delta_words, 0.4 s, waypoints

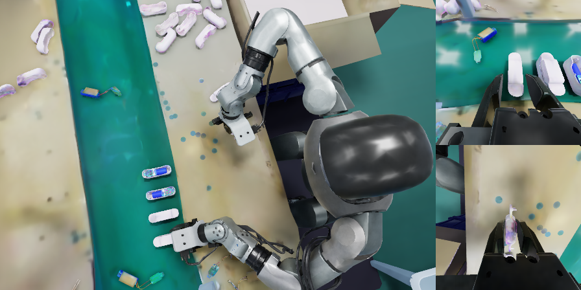R 46 805 226, 9 98 -19, -91 0 -42, 17. L -122 832 -86, -80 57 -19, -22 0 97, 39. Camera 864, 0 98 22, 100 0 0

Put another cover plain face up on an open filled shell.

R left 31 up 5 near 20 tipnear 5 cw 10 close 17 L left 1 up 8 away 1 tipaway 0 open 1
